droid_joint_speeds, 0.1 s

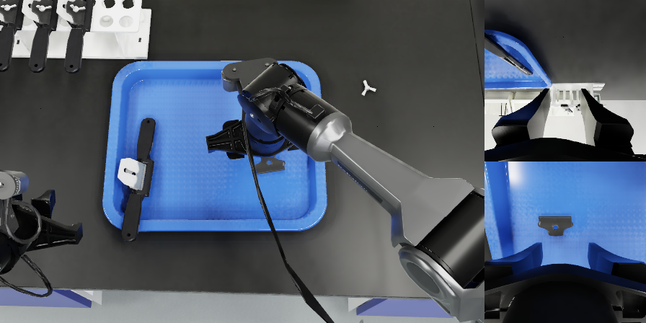R joints 43 119 -92 -2 63 34, 323 -25 49, 13 3 -99, -17 98 0, 57. L joints -11 46 -22 8 31 -13, 217 280 118, 72 -8 -69, 10 100 -1, 38. Camera -3 0 846, 35 0 -94, 1 -100 0

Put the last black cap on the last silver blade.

[0.00, -0.10, 0.31, 0.00, -0.20, 0.02, 0.33, 0.00, 0.00, 0.00, 0.00, 0.00, 0.00, 0.55]
